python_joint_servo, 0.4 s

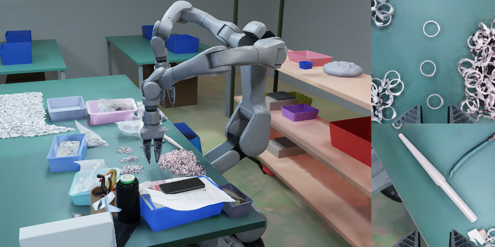R joints 47 -52 -130 -121 86 -77 29, 355 -234 188, -14 0 -99, 87 -47 -12, 30. L joints -12 23 116 -84 -36 47 -55, 535 91 45, 0 0 -100, -100 9 0, 26. Camera 962 1686 821, -32 -88 -34, -94 34 0
right.servo_j([0.820, -0.913, -2.270, -2.109, 1.503, -1.339, 0.499])
right.gripper.move(0.030)
left.servo_j([-0.205, 0.400, 2.029, -1.463, -0.629, 0.824, -0.961])
left.gripper.move(0.026)

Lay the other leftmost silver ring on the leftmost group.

left.servo_j([-0.188, 0.390, 2.027, -1.449, -0.628, 0.822, -0.951])
